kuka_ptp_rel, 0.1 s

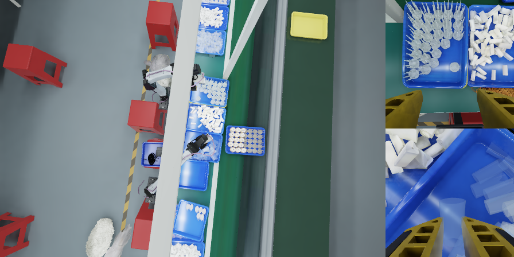R joints 52 146 135 -48 6 10, 393 68 67, 40 33 -85, 64 -77 0, 19. L joints 14 78 97 -84 7 11, 273 446 293, 44 -2 -90, 1 -100 3, 60. Camera 303 -4 1453, -1 11 -99, 99 12 0

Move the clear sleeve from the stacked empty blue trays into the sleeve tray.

R: PTP_REL {A1 0.00, A2 0.16, A3 -1.48, A4 1.40, A5 0.02, A6 0.17}
R: GRIP(17.0)
L: GRIP(60.5)
